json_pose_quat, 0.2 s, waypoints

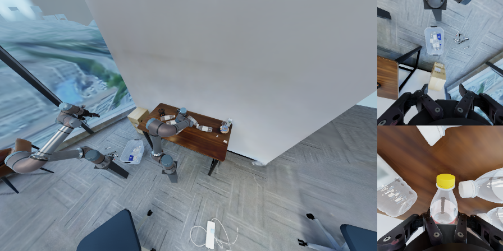R 672 -497 29, 52 12 -85, -24 97 0, 62. L 370 469 261, 48 0 -88, -2 100 -1, 87. Camera -422 -669 1125, 65 5 -76, 7 -100 0
{"right": {"position": [0.672, -0.497, 0.029], "rotation": [0.275, -0.116, 0.954, 0.031], "gripper": 0.062}, "left": {"position": [0.370, 0.469, 0.261], "rotation": [0.249, -0.009, 0.968, -0.003], "gripper": 0.087}}

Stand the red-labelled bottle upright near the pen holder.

{"right": {"position": [0.674, -0.495, 0.043], "rotation": [0.271, -0.110, 0.956, 0.035], "gripper": 0.022}}
